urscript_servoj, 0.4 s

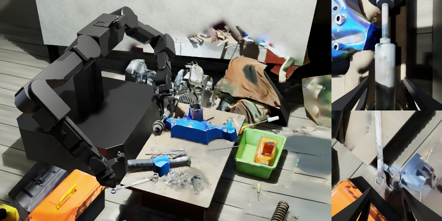R joints -46 89 92 -88 -57 27 12, 267 -505 61, 32 23 -92, 65 -76 3, 46. L joints 30 -45 -72 115 16 -19 -49, 290 96 36, 33 -41 -85, -94 -1 -35, 52. Camera 879 -1521 1215, -29 77 -56, 94 35 0
servoj([-0.7948, 1.5512, 1.6004, -1.5285, -0.9908, 0.4641, 0.2049]) # right
rq_move(138) # right
servoj([0.5196, -0.7859, -1.2649, 2.0021, 0.2862, -0.3241, -0.8522]) # left
rq_move(121) # left

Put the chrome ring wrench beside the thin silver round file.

servoj([-0.7447, 1.4398, 1.6410, -1.4596, -0.9818, 0.4031, 0.1645]) # right
rq_move(122) # right
servoj([0.5661, -0.9078, -1.2043, 2.1473, 0.4292, -0.3252, -0.9125]) # left
rq_move(116) # left
